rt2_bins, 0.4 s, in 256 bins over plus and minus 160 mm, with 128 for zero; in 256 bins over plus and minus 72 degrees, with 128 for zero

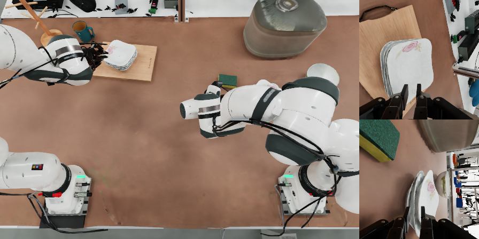R 389 -298 73, 36 -86 -36, 5 -37 93, 20. L 590 387 162, 61 -41 -67, 59 -33 74, 18. Camera -92 7 1032, 36 1 -93, 0 -100 -1

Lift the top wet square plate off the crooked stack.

0 128 128 128 128 128 128 197 127 128 133 128 128 128 203
